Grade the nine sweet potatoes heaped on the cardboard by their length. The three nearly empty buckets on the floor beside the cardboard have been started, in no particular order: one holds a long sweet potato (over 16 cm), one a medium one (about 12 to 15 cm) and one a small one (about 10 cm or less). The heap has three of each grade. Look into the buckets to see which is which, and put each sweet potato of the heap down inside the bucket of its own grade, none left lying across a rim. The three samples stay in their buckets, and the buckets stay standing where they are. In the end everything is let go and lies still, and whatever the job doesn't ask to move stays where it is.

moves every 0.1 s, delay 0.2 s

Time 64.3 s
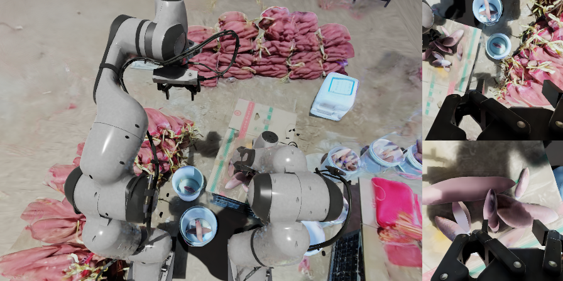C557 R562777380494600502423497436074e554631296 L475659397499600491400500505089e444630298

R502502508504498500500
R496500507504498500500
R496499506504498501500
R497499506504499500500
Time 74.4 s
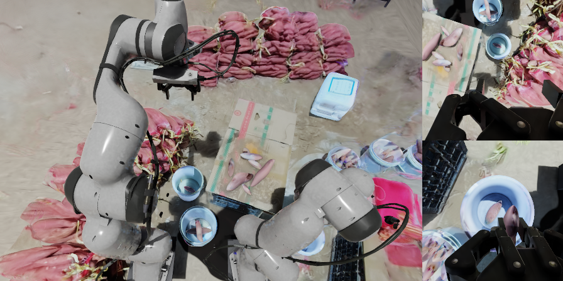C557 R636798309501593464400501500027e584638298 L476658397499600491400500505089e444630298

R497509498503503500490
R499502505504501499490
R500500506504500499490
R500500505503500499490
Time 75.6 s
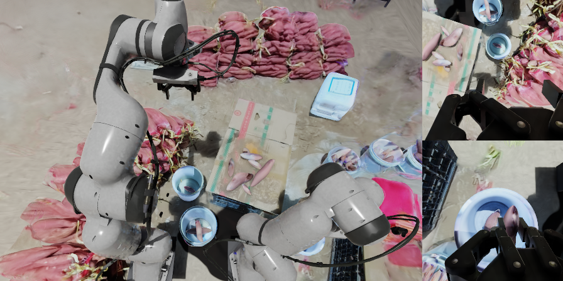C557 R635805301497594466400500508027e592642296 L476658397499600491400500505089e444630298

hold
hold
hold
hold
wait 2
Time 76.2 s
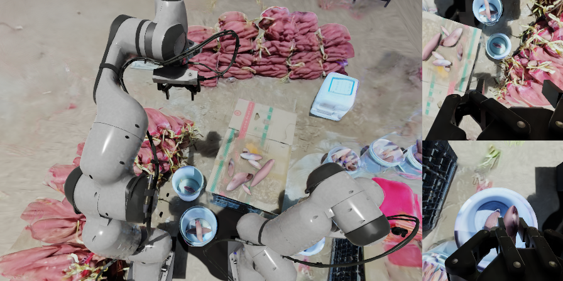C557 R635805301498594466400500507027e592642296 L476658397499600491400500505089e444630298

hold
R501509504
R503517508
R503532508
R503547507
R504557506
R505563503
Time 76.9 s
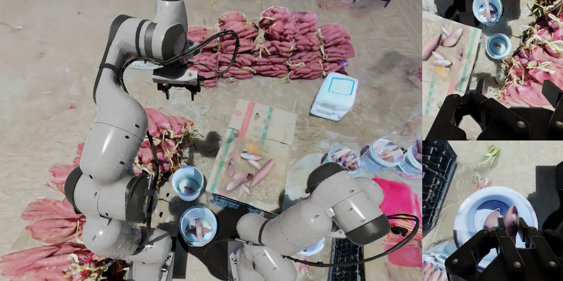C557 R634807302498594467400501508027e593643298 L476658397499600491400500505089e444630298

R507565502
R509565501
R510565501
R510565500
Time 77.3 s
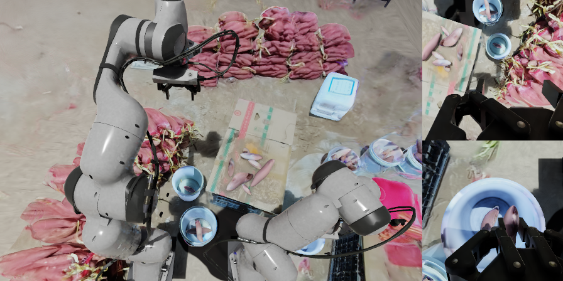C557 R633823303497594467400499508027e603655306 L476658397499600491400500505089e444630298

R509564500
R509557499
R509549499
R509543498
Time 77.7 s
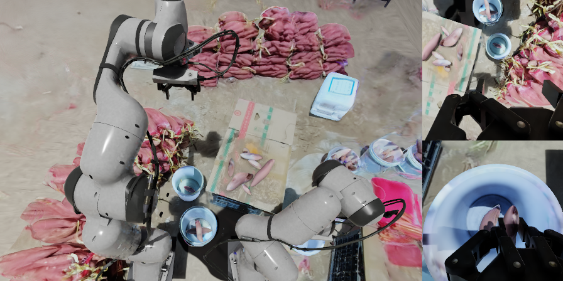C557 R633837304496594467400499509027e610667313 L476658397499600491400500505089e444630298

R509538498
R509534498
R508531498
R507530497
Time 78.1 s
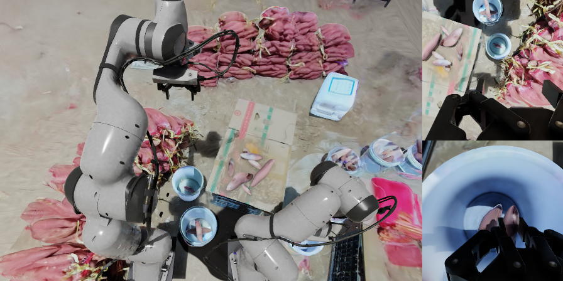C557 R634845304496594467400499509027e613676317 L476658397499600491400500505089e444630298

R506528497
R506525497
R506522497
R506517497499499499522
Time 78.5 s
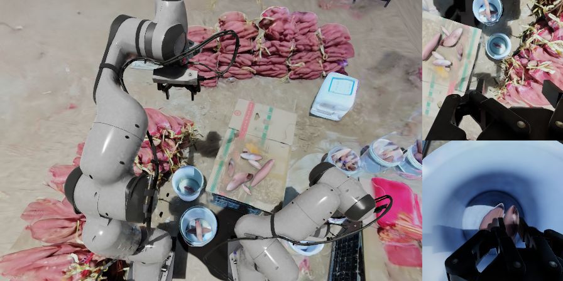C557 R634850304496594467400499509027e615681318 L476658397499600491400500505089e444630298

R506514497499499499522
R505512497499499499522
R505511497499499499514
R504511496
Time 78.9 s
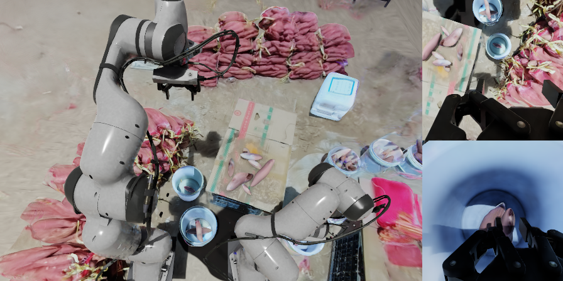C557 R634852304496594467400499508045e615683319 L476658397499600491400500505089e444630298

R504511496
R503510496
R502508498
R501505500
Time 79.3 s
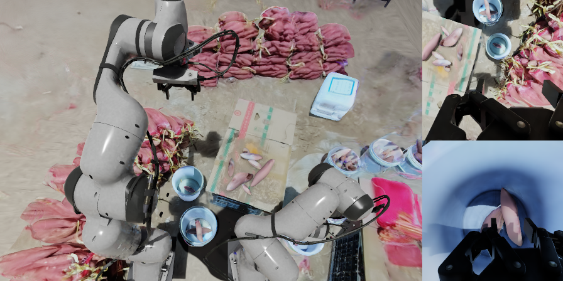C557 R635854303497594467400499508049e616685320 L476658397499600491400500505089e444630298

R501502501
hold
R500498500
R500493499
